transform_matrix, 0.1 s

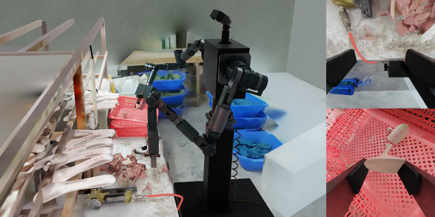R 458 -313 129, 42 36 -83, 56 -83 -8, 48. L 421 416 134, -1 1 -100, -1 -100 -1, 80. Camera 516 1775 882, -10 -93 -34, -99 10 0
right matrix: 0.716 0.557 0.421 0.458 0.430 -0.827 0.362 -0.313 0.550 -0.078 -0.832 0.129; gripper: 0.048
left matrix: 1.000 -0.013 -0.010 0.421 -0.013 -1.000 0.006 0.416 -0.010 -0.006 -1.000 0.134; gripper: 0.080

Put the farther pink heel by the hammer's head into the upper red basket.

right matrix: 0.711 0.561 0.424 0.450 0.440 -0.825 0.355 -0.336 0.549 -0.066 -0.833 0.127; gripper: 0.043
left matrix: 1.000 -0.012 -0.010 0.421 -0.012 -1.000 0.006 0.416 -0.010 -0.006 -1.000 0.134
